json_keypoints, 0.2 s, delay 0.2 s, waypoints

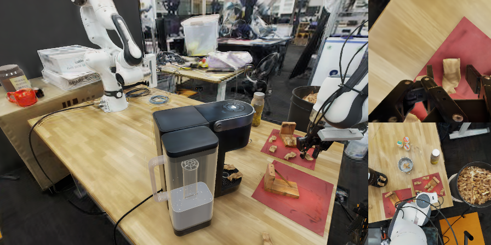R 422 -185 17, -1 0 -100, 60 80 0, 49. Camera 264 598 542, 69 -52 -50, -61 -79 -2
{"arm": {"points": [422.6, -185.4, 136.7, 401.2, -212.4, 16.8, 442.5, -157.7, 16.7]}}

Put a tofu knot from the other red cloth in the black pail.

{"arm": {"points": [429.1, -185.7, 138.8, 420.0, -197.0, 18.8, 437.0, -174.4, 18.7]}}
